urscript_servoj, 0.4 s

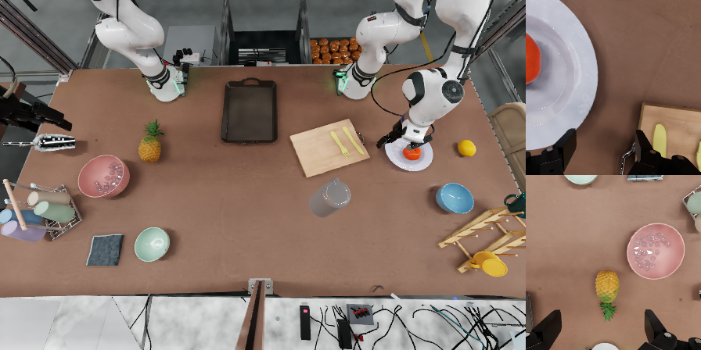R joints 5 -1 -9 -91 0 84 -5, 520 -556 455, -11 0 -99, 4 -100 0, 89. L joints 7 -6 0 -158 -2 151 -16, 377 577 84, -3 -2 -100, 42 -91 1, 66. Camera 824 28 930, -33 -2 -94, 0 100 -2
servoj([0.0850, -0.0139, -0.1541, -1.5875, 0.0060, 1.4655, -0.0887]) # right
rq_move(2) # right
servoj([0.1236, -0.0980, 0.0079, -2.7564, -0.0339, 2.6317, -0.2781]) # left
rq_move(66) # left

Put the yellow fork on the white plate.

rq_move(0) # right
servoj([-0.0447, -0.1805, -0.1979, -2.8897, -0.0678, 2.7107, -0.6270]) # left
rq_move(130) # left
